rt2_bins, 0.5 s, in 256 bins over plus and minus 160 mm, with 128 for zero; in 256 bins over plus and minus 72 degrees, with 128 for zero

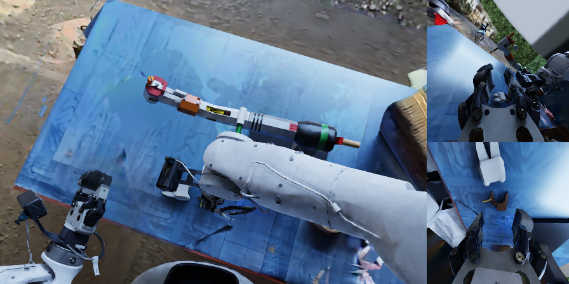R 364 8 60, -3 12 -99, 99 -13 -5, 64. L 336 239 158, 97 -22 12, -24 -69 68, 23. Camera 232 -15 857, 30 5 -95, 17 -98 0

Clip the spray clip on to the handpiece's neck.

0 127 128 100 128 128 127 119 128 128 128 128 128 128 205
